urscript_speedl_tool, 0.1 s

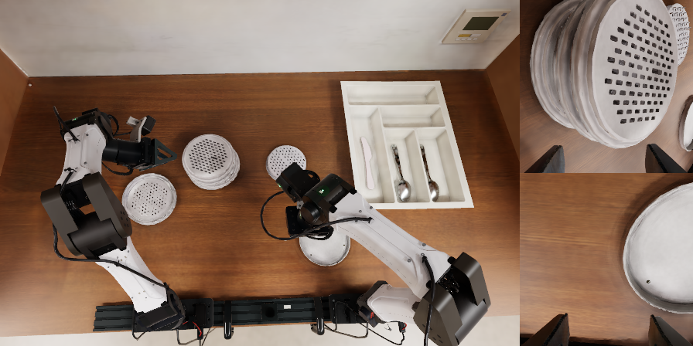R 120 799 160, -5 100 -5, 100 6 7, 42. L -232 805 351, 73 67 16, 68 -72 -10, 42. Camera 931, 2 93 36, 100 -2 0

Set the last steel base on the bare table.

speedl(in_tool([0.006, -0.001, 0.001, 0.01, 0.02, 0.02]), a=5) # right
rq_move(145) # right
speedl(in_tool([0.000, 0.000, 0.000, 0.00, 0.00, 0.00]), a=5) # left
rq_move(140) # left
